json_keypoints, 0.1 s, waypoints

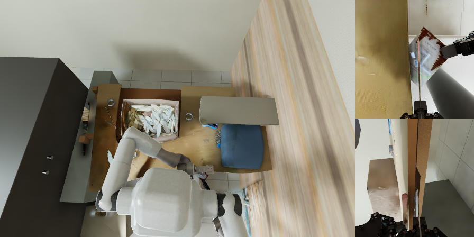R 100 -203 -5, 92 34 -20, -21 -1 -98, 2. L 141 -124 16, -6 -20 -98, -100 -4 7, 1. Camera 63 -46 1204, 36 2 -93, 4 -100 -1
{"right": {"points": [-10.5, -244.2, 18.7, 101.9, -202.9, 5.8, 97.5, -203.0, -15.3]}, "left": {"points": [148.7, -100.4, 133.0, 130.7, -124.8, 16.4, 151.2, -123.9, 14.9]}}

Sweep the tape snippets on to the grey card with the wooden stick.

{"right": {"points": [-10.8, -244.3, 17.8, 101.6, -202.9, 5.7, 97.7, -203.0, -13.9]}, "left": {"points": [169.3, -103.3, 145.5, 152.8, -128.5, 28.9, 172.8, -127.8, 27.7]}}
